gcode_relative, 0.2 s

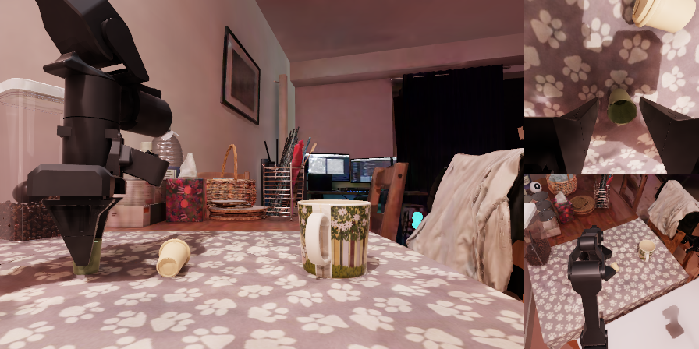R 296 -131 28, -3 1 -100, -94 -33 2, 48. Camera -43 -326 102, 100 -1 3, -1 -100 0

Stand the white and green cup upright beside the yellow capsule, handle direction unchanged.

G91 G1 X0.3 Y-0.9 Z27.5 A0.1 B-0.2 C0.0 S47.9
